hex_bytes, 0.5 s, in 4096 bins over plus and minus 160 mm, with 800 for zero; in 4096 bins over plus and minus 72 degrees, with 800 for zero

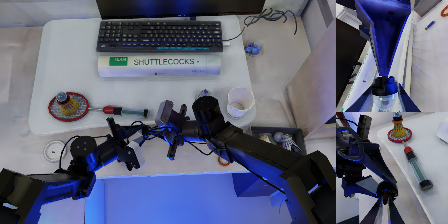R -43 787 317, -89 42 16, 25 16 96, 7. L -74 802 323, 80 16 58, 25 79 -56, 33. Camera 909, 0 90 43, 100 1 0

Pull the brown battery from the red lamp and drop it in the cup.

7FB7FC72E8017F8803FFF7BA8027D58028007FCFFF
